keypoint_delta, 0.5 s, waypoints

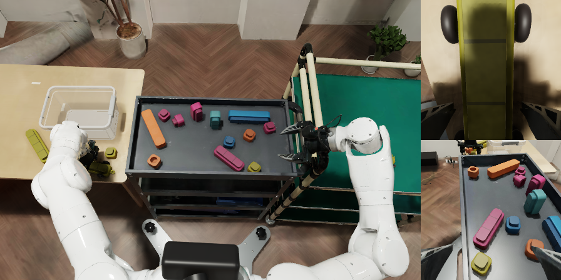R 270 898 441, -77 61 18, 20 -4 98, 75. L -456 1172 468, 0 100 0, 25 0 97, 64. Camera 1199, 2 89 45, 100 -3 0

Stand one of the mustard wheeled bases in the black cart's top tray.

R500500500 L500507500486501438517500562
